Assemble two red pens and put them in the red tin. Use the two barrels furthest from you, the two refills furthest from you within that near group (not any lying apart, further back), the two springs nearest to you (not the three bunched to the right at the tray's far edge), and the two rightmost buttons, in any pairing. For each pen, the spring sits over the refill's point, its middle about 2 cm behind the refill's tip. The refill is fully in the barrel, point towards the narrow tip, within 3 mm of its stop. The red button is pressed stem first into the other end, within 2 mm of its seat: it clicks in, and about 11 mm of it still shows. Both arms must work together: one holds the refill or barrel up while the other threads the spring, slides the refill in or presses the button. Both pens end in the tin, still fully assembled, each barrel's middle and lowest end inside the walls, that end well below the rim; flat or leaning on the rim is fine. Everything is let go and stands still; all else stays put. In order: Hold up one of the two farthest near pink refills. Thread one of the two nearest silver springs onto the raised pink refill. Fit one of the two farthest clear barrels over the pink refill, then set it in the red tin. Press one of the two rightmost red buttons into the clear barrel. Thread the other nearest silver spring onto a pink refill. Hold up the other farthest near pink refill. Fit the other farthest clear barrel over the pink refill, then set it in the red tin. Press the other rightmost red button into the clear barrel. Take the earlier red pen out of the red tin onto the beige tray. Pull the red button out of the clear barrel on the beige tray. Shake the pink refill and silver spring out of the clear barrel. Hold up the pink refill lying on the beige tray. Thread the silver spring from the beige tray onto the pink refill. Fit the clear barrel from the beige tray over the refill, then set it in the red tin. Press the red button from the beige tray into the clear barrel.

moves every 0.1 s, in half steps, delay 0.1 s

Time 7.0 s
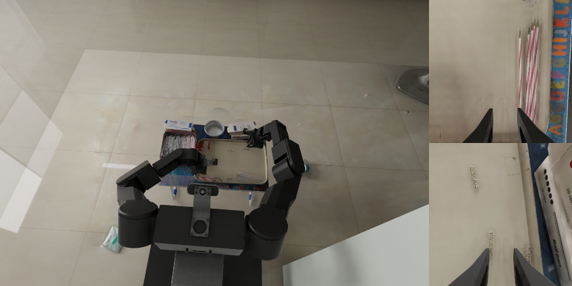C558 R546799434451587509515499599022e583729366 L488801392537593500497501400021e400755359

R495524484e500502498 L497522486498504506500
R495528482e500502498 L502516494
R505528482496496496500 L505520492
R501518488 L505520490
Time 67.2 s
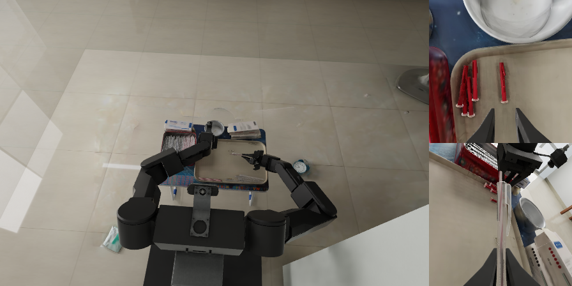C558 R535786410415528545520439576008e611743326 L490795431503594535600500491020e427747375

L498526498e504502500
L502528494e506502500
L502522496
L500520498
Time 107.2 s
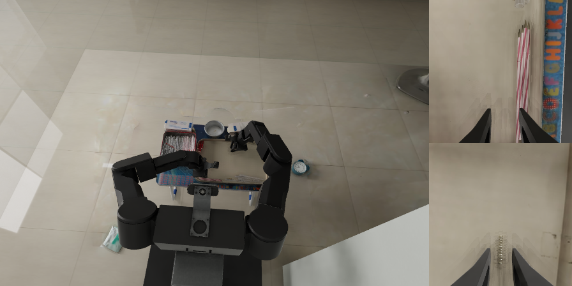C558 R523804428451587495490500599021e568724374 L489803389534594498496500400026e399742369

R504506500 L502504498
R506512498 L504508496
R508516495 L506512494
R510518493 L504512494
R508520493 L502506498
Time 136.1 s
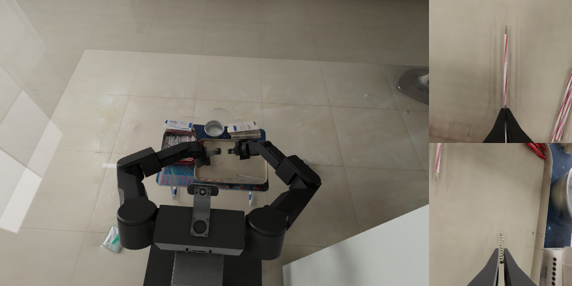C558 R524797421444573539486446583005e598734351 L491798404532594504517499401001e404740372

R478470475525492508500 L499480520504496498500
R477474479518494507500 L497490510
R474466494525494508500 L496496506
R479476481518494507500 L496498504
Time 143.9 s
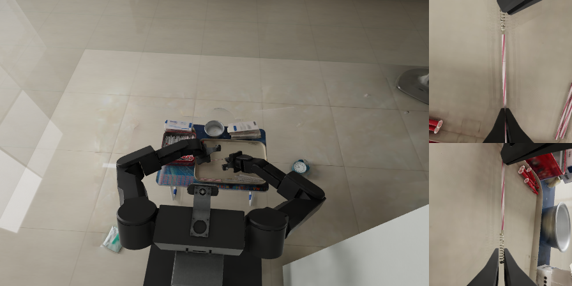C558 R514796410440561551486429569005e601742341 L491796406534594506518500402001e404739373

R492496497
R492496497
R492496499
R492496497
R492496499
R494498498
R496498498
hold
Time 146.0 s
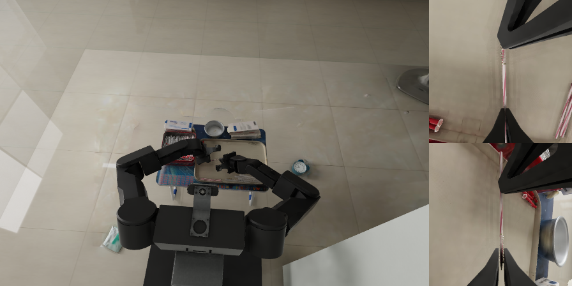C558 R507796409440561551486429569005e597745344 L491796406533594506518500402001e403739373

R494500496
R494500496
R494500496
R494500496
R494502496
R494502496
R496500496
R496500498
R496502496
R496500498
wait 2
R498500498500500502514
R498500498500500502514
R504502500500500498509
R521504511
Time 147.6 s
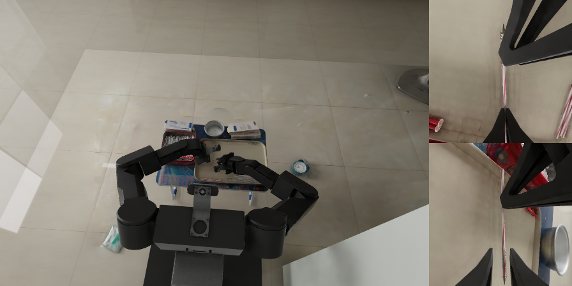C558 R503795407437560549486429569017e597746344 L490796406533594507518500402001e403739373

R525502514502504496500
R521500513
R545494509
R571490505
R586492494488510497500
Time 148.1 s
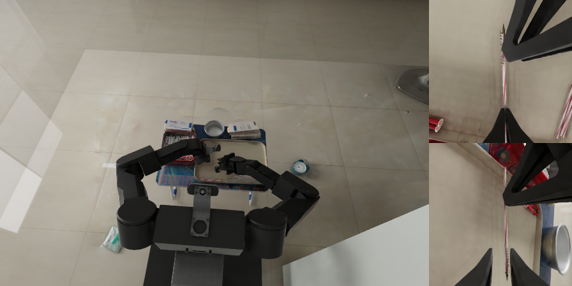C558 R509796407438561549486430570017e599744342 L490796406533594507518500402001e403739373

R575492481476514498500
R559484480474514500500
R559486478470514500500
R565486482472516498500
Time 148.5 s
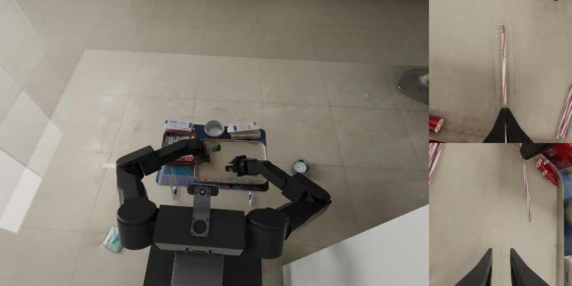C558 R522797400442572538493449586017e607738337 L490796406533594507518500402001e403739373

R567486486472518498500
R567488486472518498500
R569490487472516498500
R578494491470518496500
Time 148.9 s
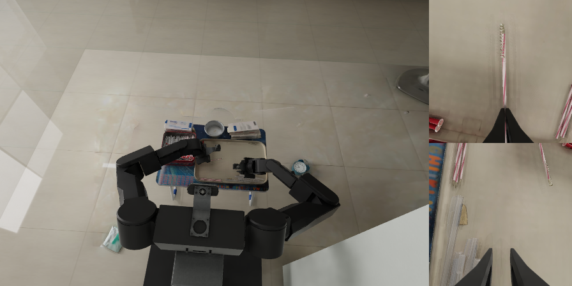C558 R532797392445580524502472596017e612733333 L490796406533594507518500402001e403739373

R578494495472520494500
R552496503486514495500e513486487
R544500501488510497500e509492487
R540504493482512501500
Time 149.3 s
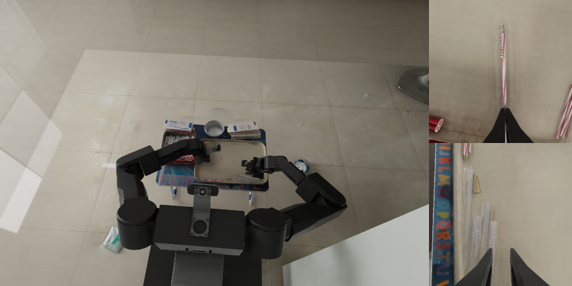C558 R542795390449584516511488599017e615729330 L490796406533594507518500402001e403739373

R548510491482512497500
R544510493486510497500
R526512500494506498509
R516518501496504498509
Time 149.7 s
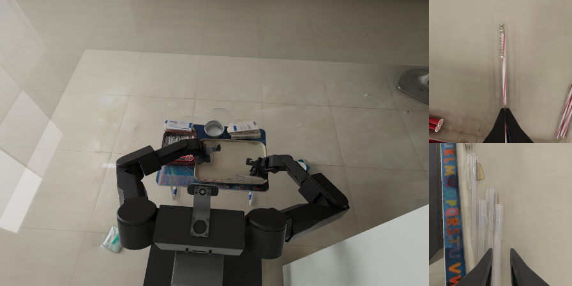C558 R547797388449586511516497599020e616728329 L490796406533594507518500402001e403739373

R514518501498504498505
R510520501
R508522497496502498500
R508526493
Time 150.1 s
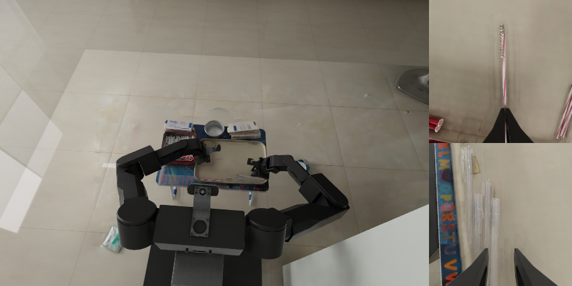C558 R549799389450586511518498598025e616728329 L490796406533594507518500402001e403739373

R506522496
R500516494
R498512496
R498510498
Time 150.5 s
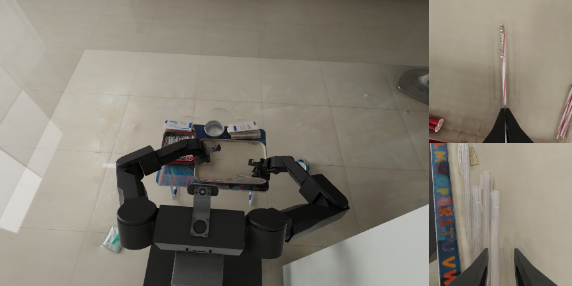C558 R550800389450586511519499598025e616729329 L490796406533594507518500402001e403739373

R498510498
R496510498
R496508496
R496504498
hold
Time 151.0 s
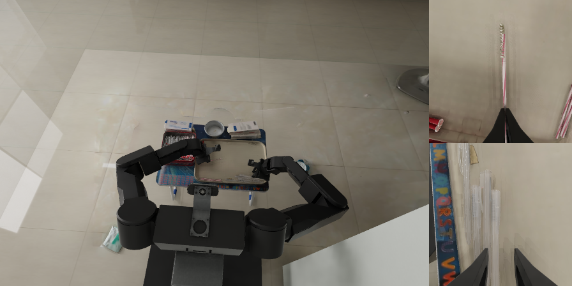C558 R550801388450586510519499598025e615729329 L490796406533594507518500402001e403739373

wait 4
R500506502
R500512502
R500516502
R500512500
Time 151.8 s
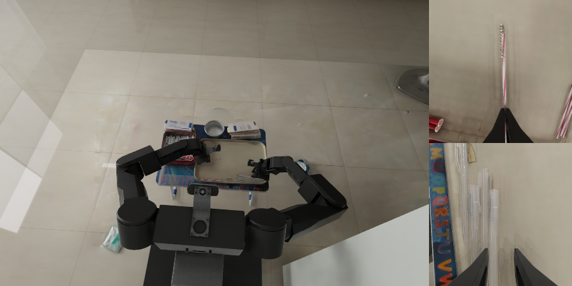C558 R550803389450586510518499598025e615730330 L490796406533594507518500402001e403739373

R500506500
hold
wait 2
R500508500
R500514500
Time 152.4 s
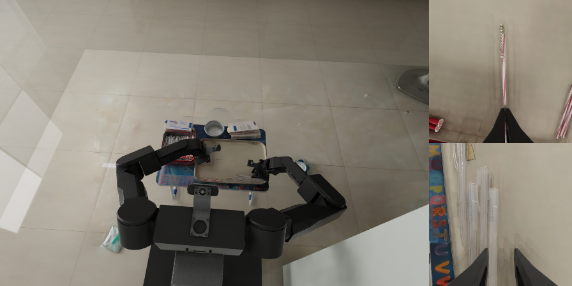C558 R550804389451586510518499598025e614731330 L490796406533594507518500402001e403739373

R500514498
R502514500
R504518502
R504516500
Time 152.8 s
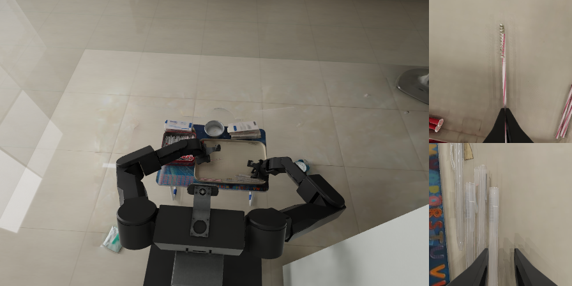C558 R550806390450586511518498598025e614732331 L490796406533594507518500402001e403739373

R502510498
R500504498
R500504498
R500504498
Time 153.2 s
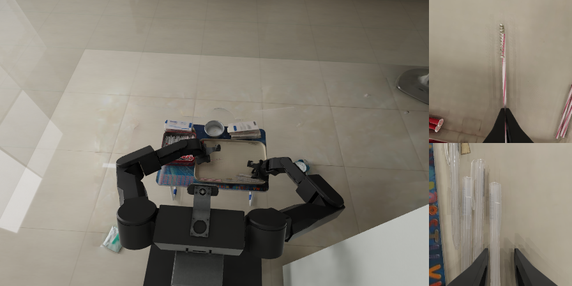C558 R550806390450586510518499598025e614732331 L490796406533594507518500402001e403739373

R500504498
R500504498
R500504498
R500504498
R500504498
R500504498
R500504498
R500504498
R500504498498500500495
R500504498498500500495
R500504500500500500490
R500504500500502498490
R502504502500502498491
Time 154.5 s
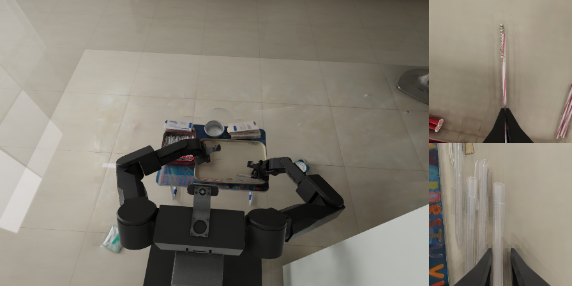C558 R550807389450586509517499599013e614732331 L490796406533594507518500402001e403739373

R500502502500502500493
R502504502500502500495
R502504502500502500495
R502504502500502498495
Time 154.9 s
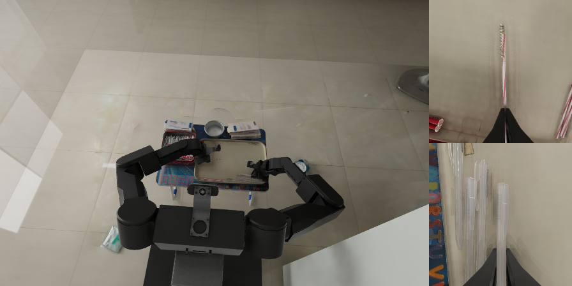C558 R550806389450586510518499598008e614732331 L490796406533594507518500402001e403739373

R502504500500500498495
R502502500500500500505
hold
R502504500
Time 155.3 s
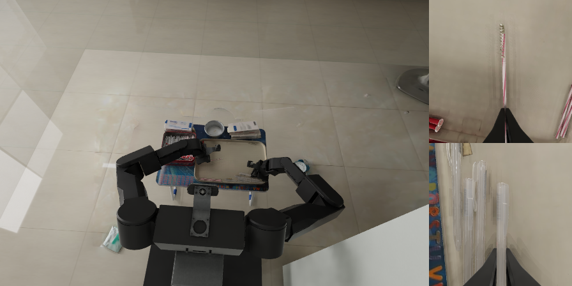C558 R550806390450586510518499598008e613732331 L490796406533594507518500402001e403739373

R502504498
hold
hold
R502502498
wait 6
R502484500
R500466500
R495454508514500497500
R489440521532500494500
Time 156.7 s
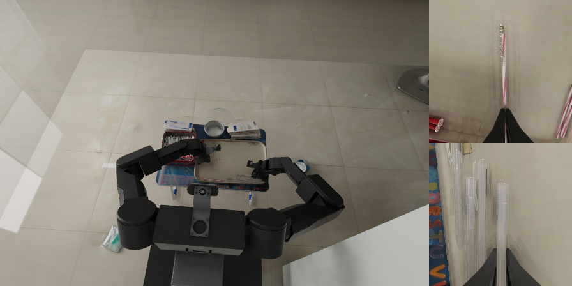C558 R550806390452587512520498598008e614732330 L490796406533594507518500402001e403739373

R485440517538498494500
R479448513540496495500
R471458516538496498500
R467462520536498498500
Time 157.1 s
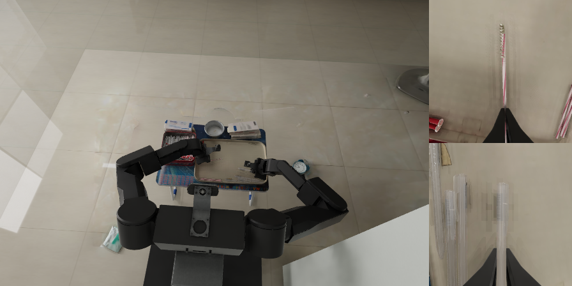C558 R547800395459584535520471594008e615732327 L490796406533594507518500402001e403739373

R468466530536498496500
R458470533536496498500
R448474533536496500500
R446476530536496500500
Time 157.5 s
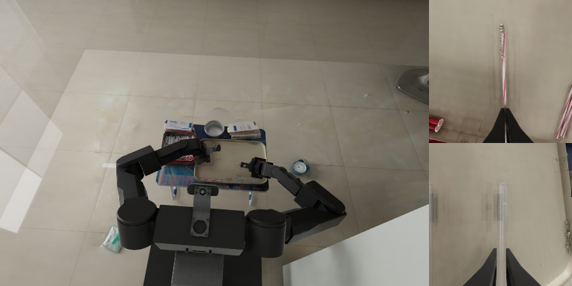C558 R544799403465575557518446582008e614736326 L490796406533594507518500402001e403739373

R461480515520496503500
R465480510516496501500
R469476518522498499500
R461480515520496503500e484528499
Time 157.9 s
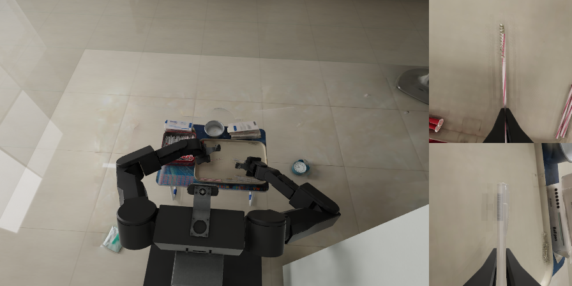C558 R540797408468566568517433572008e611741326 L490796406533594507518500402001e403739373

R468482506514496503500e488522497
R474482504506496504500
R479472509506492504500
R475470512506490504500
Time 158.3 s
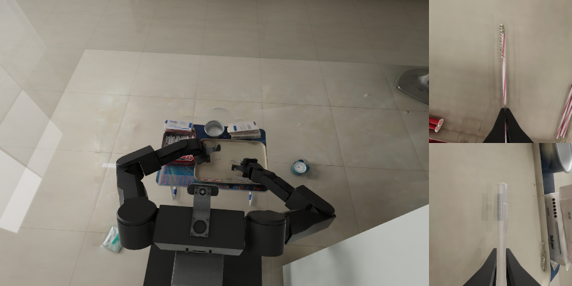C558 R536799407466563570515431570008e609745326 L490796406533594507518500402001e403739373

R475474514504490502500
R477472516506490502500
R481466521508492503500
R493470518506496502500
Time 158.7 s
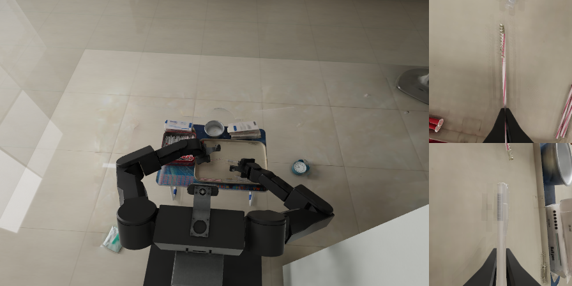C558 R532799406462562568512430571008e608745327 L490796406533594507518500402001e403739373

R497474516
R495472516
R497472516
R495470516
R497478512
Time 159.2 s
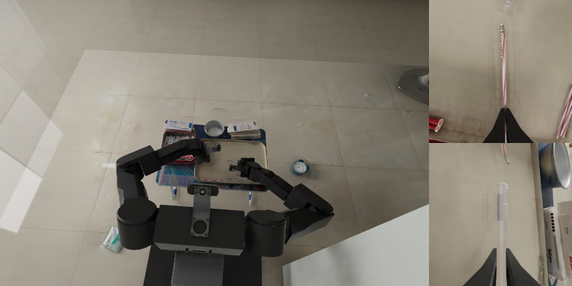C558 R532797408462562569512429570008e608745328 L490796406533594507518500402001e403739373

R496486506
R498492502
R498494502
R498496500
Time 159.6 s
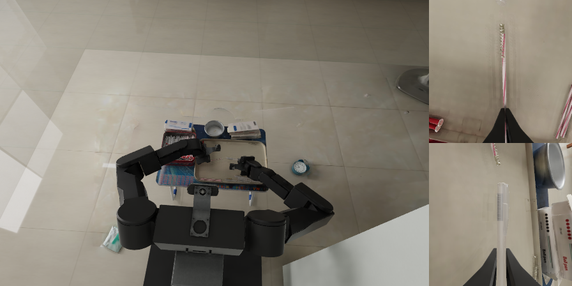C558 R532796409462561569512429569008e608745328 L490796406533594507518500402001e403739373

hold
R498496500
hold
hold
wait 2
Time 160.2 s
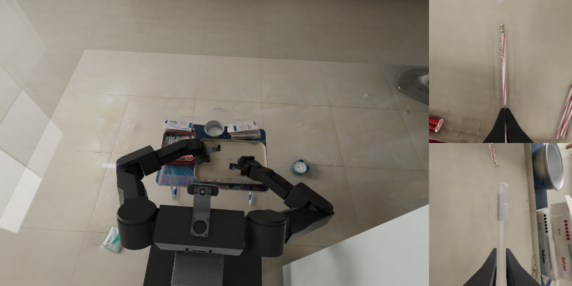C558 R532796409461561569511429569008e608745328 L490796406533594507518500402001e403739373

hold
R496500496
R490500495
R486500493
R481500491
R484502493
R490504495
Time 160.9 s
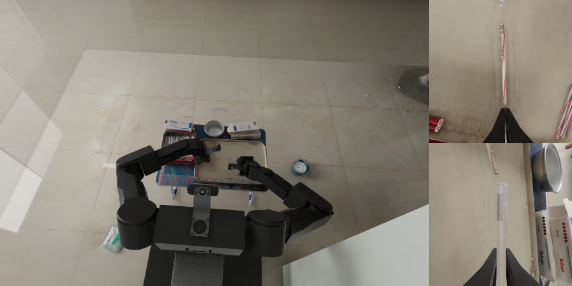C558 R530795408461561569511428569008e608745329 L490796406533594507518500402001e403739373

R494506494
R496506494
R496506494
R496506494
R496506496
R498504496
R500504498
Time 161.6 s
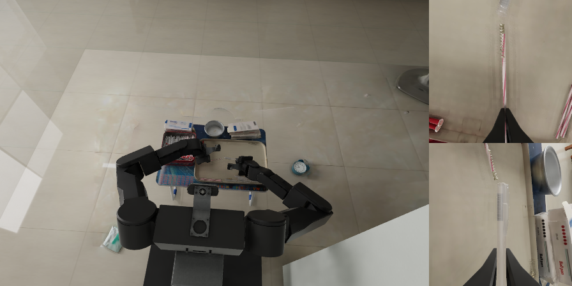C558 R529794408461561569511428569008e607745329 L490796406533594507518500402001e403739373

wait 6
R502506496
R502512494
R502512494
R504510496
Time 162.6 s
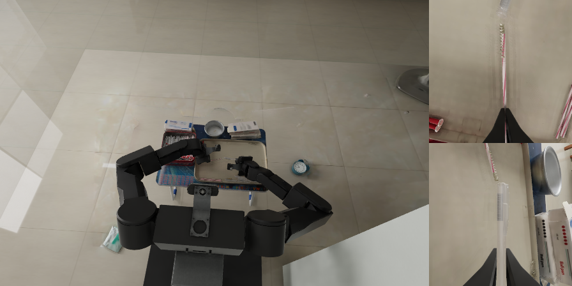C558 R529795407461561569512429569008e607746329 L490796406533594507518500402001e403739373

R502504498
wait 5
R500500502
hold
R494500500
R488500501
R484500499
R480500497
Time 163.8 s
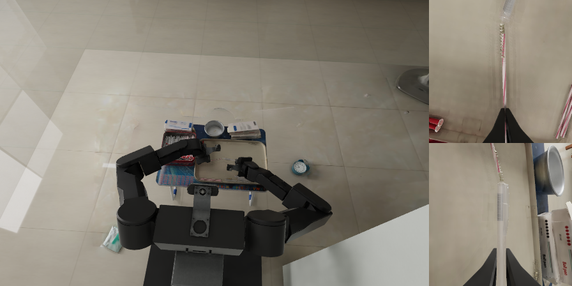C558 R528796407461561569512429569008e607746329 L490796406533594507518500402001e403739373

R480500495
R482500495
R484500495
R490498497
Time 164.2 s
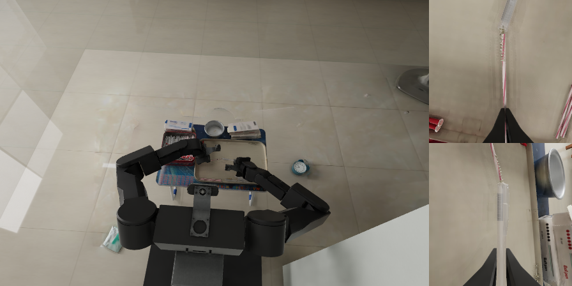C558 R526796407462561569512429569008e606747330 L490796406533594507518500402001e403739373

R490498497
R490498497
R490498497
R492498497
R496498496
R496498498
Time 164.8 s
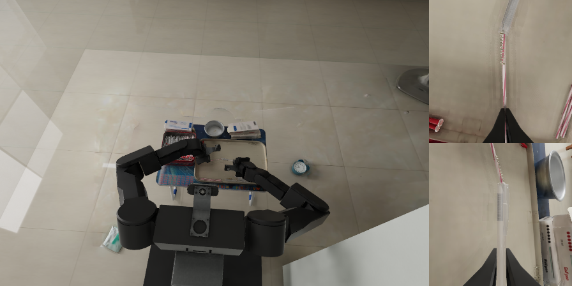C558 R526796407462561569512429569008e605747330 L490796406533594507518500402001e403739373

hold
R498500506500490500500
R499500512500480500500
R507500522500478498500
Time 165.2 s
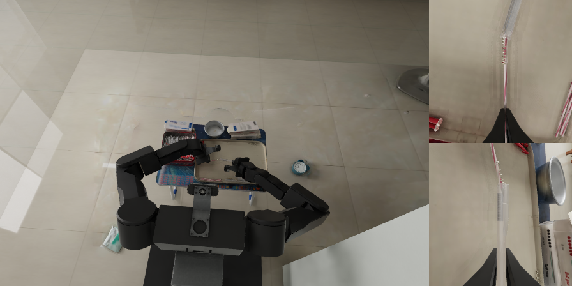C558 R524797407456561566508429570008e605747331 L490796406532595506518500402001e403739373

R510496525500478496500 L504498504
R512494525500478496500 L504498504
R512496525502480496500 L502498502
R513498521502490496500
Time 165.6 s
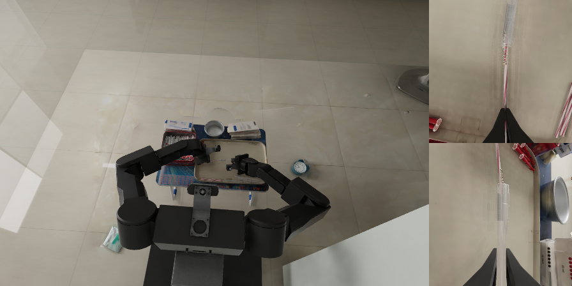C558 R523796409445561557495429570008e605743335 L490796406533594506518500402001e403739373

R511498521500490498500
R508496524500484498500
R506496526502488496500
R503496522502492498500
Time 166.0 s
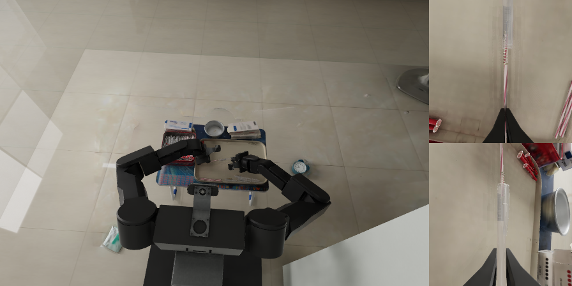C558 R522796411439561551488429570008e605741338 L490796406533594506518500402001e403739373

R505498518
R511496517
R511496515
R511496515
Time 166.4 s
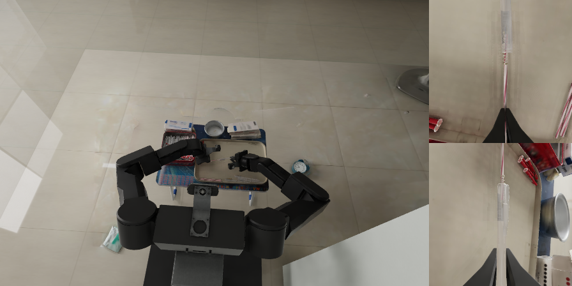C558 R521796411438560549487429569008e605740339 L490796406533594506518500402001e403739373

R511496515
R509496513
R507496510
R502498506
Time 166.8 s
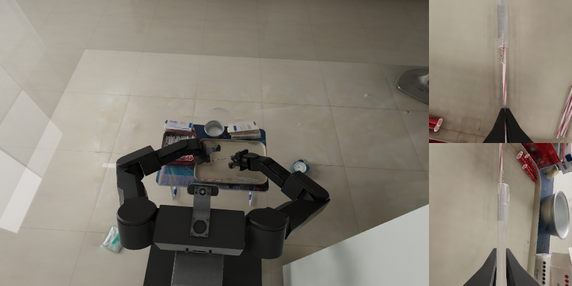C558 R522796413438561550486429569008e605739339 L490796406533594506518500402001e403739373

R502498504
R502498504
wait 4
R498498500
R496496500
R486496499
R476498496
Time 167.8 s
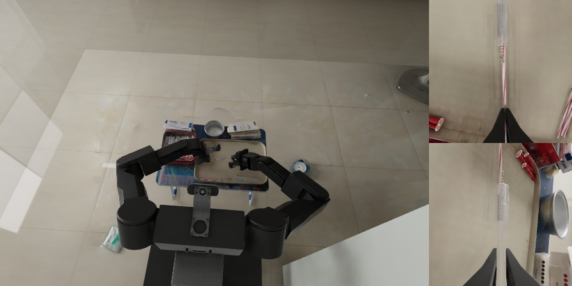C558 R522796413439561550486429569008e604740340 L490796407533594507519500402001e403739373

R463498490
R457496487
R457496485
R463494484498496504500
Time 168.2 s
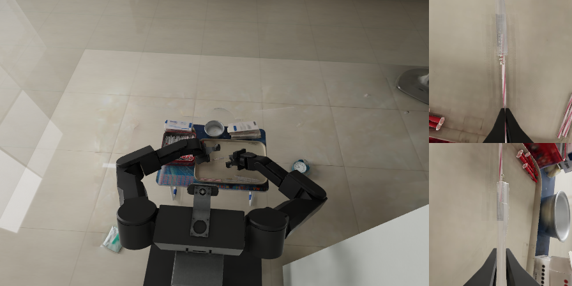C558 R519797414441563551485429569008e602741341 L490796407533594507519500402001e403739373

R467496482498496504500
R469496484
R467496484498496506500
R467496482498498506500
